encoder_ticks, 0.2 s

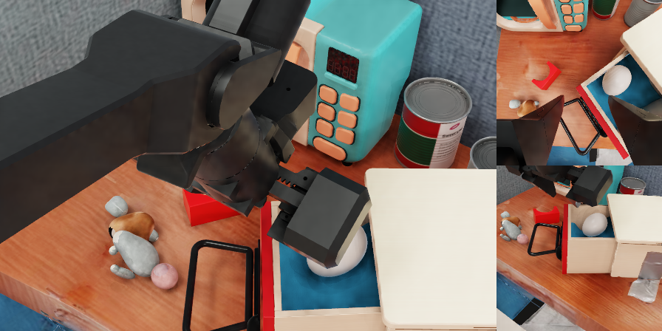R joints 14 70 49 -42 2 7, 279 66 119, 44 8 -89, 13 -99 -3, 55. Camera -25 -185 591, 51 45 -73, 66 -75 0
2211,2841,2603,1566,2069,2128,55

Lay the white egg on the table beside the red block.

2105,2826,2605,1556,2069,2198,55
